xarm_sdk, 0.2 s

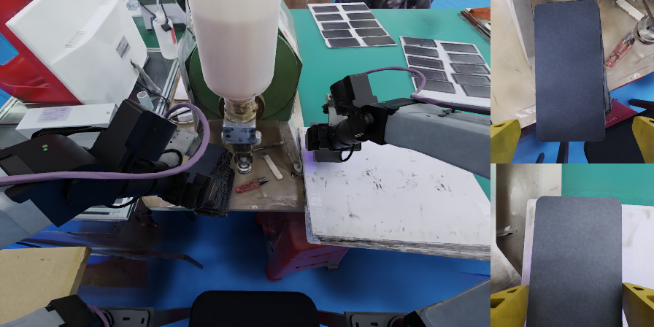R 432 -213 97, 50 0 -87, 2 -100 2, 72. L 273 141 164, 46 -21 -86, -38 -93 2, 91. Camera 58 5 561, 54 2 -84, 2 -100 -1
right.set_servo_cartesian([432.5, -212.5, 96.6, 179.0, -30.0, 1.8])
right.set_gripper_position(645)
left.set_servo_cartesian([272.6, 141.0, 164.5, 178.4, -30.1, -21.4])
left.set_gripper_position(820)

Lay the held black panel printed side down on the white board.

right.set_servo_cartesian([432.4, -211.7, 86.2, 179.2, -30.1, 1.7])
right.set_gripper_position(553)
left.set_servo_cartesian([275.4, 143.3, 148.8, 178.1, -30.0, -21.0])
left.set_gripper_position(824)
